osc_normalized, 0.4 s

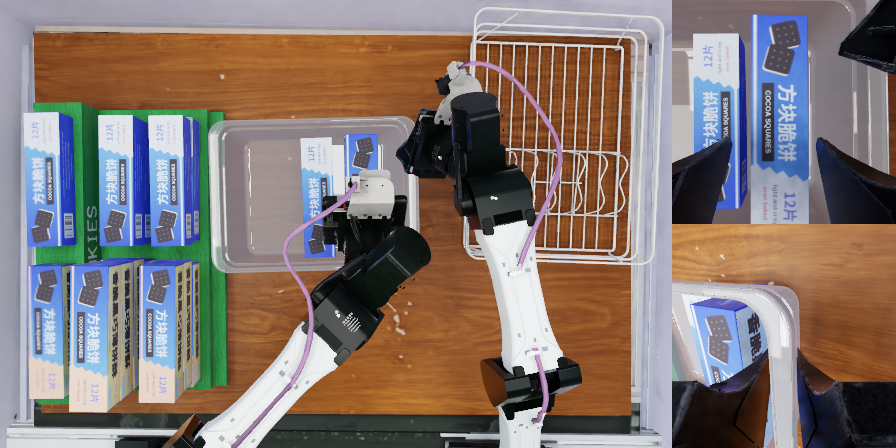R 562 -110 109, 44 40 -81, 3 -90 -43, 17. L 469 -33 141, 76 2 -65, 2 -100 0, 68. Camera 452 8 971, -2 0 -100, 2 -100 0

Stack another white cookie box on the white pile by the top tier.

[0.000, 0.000, 0.000, 0.000, 0.000, 0.000, 1.00, -0.002, 0.001, -0.008, 0.004, 0.002, 0.001, -0.59]
